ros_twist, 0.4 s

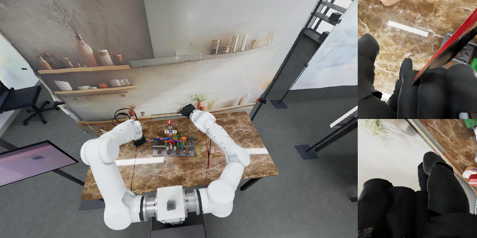R 509 -136 485, 16 30 -94, -97 -14 -21, 0, tips 23 -139 197, 22 -144 178, -24 -127 100, -12 -128 91, 9 -120 81. L 486 257 307, 59 60 -53, -19 -54 -82, 45, tips -36 115 206, -20 167 199, -28 125 101, -16 123 93, 2 118 87. Camera -116 -40 1262, 62 -4 -79, -9 -100 -2

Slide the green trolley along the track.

right_twist: {linear: {x: 0.001, y: -0.001, z: -0.001}, angular: {x: 0.00, y: 0.00, z: -0.01}}
right_gripper: {position: 0.000}
right_thumb: {thumb_x: 0.000, thumb_y: 0.000, thumb_z: 0.000}
right_index: {index_x: 0.000, index_y: 0.000, index_z: 0.000}
right_middle: {middle_x: 0.000, middle_y: 0.000, middle_z: 0.000}
right_ring: {ring_x: 0.000, ring_y: 0.000, ring_z: 0.000}
right_little: {little_x: 0.000, little_y: 0.000, little_z: 0.000}
left_twist: {linear: {x: 0.023, y: -0.012, z: -0.005}, angular: {x: -0.39, y: 0.30, z: 0.54}}
left_gripper: {position: 0.047}
left_thumb: {thumb_x: 0.000, thumb_y: 0.000, thumb_z: 0.000}
left_index: {index_x: 0.000, index_y: 0.000, index_z: 0.000}
left_middle: {middle_x: 0.000, middle_y: 0.000, middle_z: 0.000}
left_ring: {ring_x: 0.000, ring_y: 0.000, ring_z: 0.000}
left_little: {little_x: 0.000, little_y: 0.000, little_z: 0.000}
